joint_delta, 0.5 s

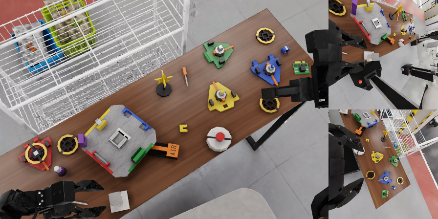R joints 42 -56 -48 -124 -141 59 -65, 321 -410 224, 42 6 -90, -32 -92 -21, 98. L joints -48 66 -75 -106 22 2 -63, 330 145 125, -23 -64 -73, -94 34 0, 42. Camera 152 51 1089, 31 -18 -93, -51 -86 0

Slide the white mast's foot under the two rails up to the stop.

L521503494508509477519501
